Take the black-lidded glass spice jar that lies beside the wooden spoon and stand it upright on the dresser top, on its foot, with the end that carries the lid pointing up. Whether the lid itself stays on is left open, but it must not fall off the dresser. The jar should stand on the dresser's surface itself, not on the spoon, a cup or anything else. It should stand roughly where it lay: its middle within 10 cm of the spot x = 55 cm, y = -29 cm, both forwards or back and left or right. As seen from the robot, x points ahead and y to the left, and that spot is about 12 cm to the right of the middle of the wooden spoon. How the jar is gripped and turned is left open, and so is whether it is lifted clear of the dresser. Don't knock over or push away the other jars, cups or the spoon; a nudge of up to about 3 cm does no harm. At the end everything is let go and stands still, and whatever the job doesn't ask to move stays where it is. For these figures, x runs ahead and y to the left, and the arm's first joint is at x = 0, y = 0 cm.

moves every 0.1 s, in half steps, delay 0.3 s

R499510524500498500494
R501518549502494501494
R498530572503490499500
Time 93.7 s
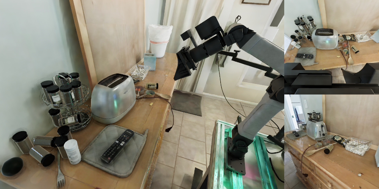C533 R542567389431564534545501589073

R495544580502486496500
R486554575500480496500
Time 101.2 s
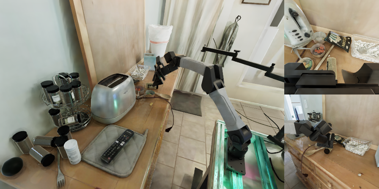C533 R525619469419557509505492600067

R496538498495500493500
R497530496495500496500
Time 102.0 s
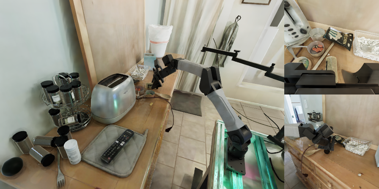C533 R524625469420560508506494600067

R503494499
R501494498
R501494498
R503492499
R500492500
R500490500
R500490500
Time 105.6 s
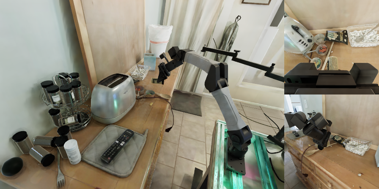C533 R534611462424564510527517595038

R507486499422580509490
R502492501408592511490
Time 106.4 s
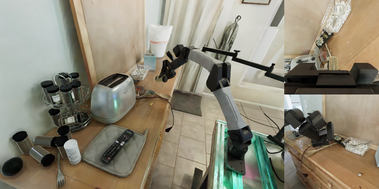C533 R537605459428568516569568523038

R500526500374608499490
R500524500385598498490
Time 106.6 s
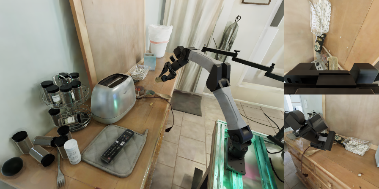C533 R537606459431571514569571483038

R502524501395590496490
R504534500413574491490
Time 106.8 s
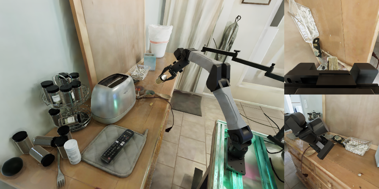C533 R537606459433574510559561447038

R504534500429560490490
R504540500444546491490
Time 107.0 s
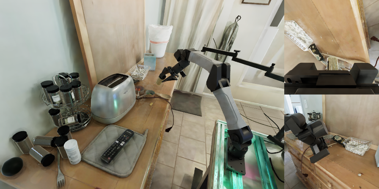C533 R536606459435576506543543421038

R503544499456536490490
R504546497464526492490
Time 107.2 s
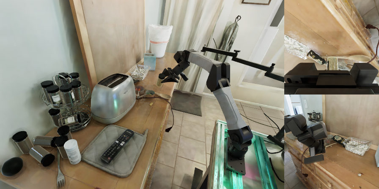C533 R536607459437578502529525408038

R504540497473520491490
R503540499478514494490
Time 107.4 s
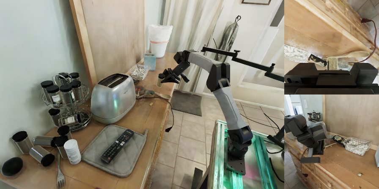C533 R537609459439579500518514403038

R503538499483510494490
R501534498489506495490
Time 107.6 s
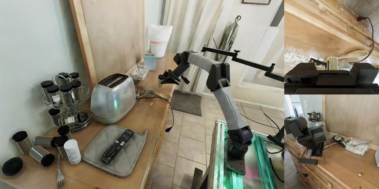C533 R537611459440580498512507401038

R501536498491504496490
R501534498493502497490
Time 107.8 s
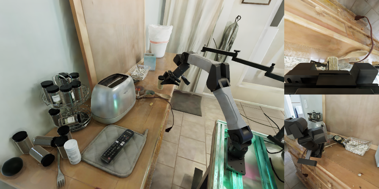C533 R537612459441580497509503400038

R499522502
R496512503
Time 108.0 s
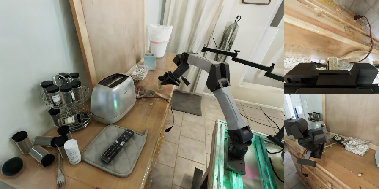C533 R537613459441581496507500400038

R496512503
R496512503
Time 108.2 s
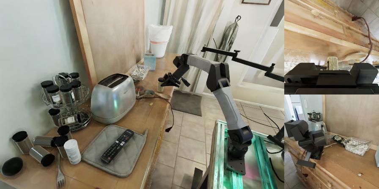C533 R538615459442581494507498400038

R497512501
R497512501
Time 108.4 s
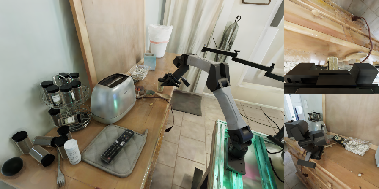C533 R538615459442581495507498400038

R498512499
R497508501
